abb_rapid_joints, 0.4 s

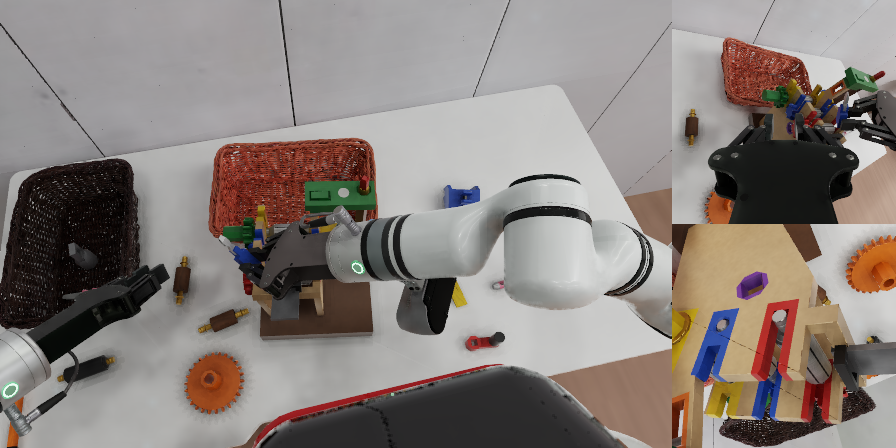R joints 46 104 -111 -118 -132 -73 22, 330 88 289, 34 70 -63, -84 53 13, 15. L joints 16 -64 91 119 -109 -39 9, 335 211 295, 61 -60 -51, -33 -78 53, 23. Camera 112 38 792, 44 -10 -89, -21 -98 0
T_ROB_R: MoveAbsJ [45.7,103.8,-111.3,-117.9,-131.8,-73.3,21.6], vmax, fine, tool0;
T_ROB_R: g_MoveTo 15.3;
T_ROB_L: MoveAbsJ [16.0,-63.8,91.4,119.4,-108.8,-38.6,8.6], vmax, fine, tool0;
T_ROB_L: g_MoveTo 22.8;

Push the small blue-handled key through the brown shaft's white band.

T_ROB_R: MoveAbsJ [45.1,109.8,-115.9,-108.8,-136.2,-62.2,14.2], vmax, fine, tool0;
T_ROB_R: g_MoveTo 0.0;
T_ROB_L: g_MoveTo 22.6;
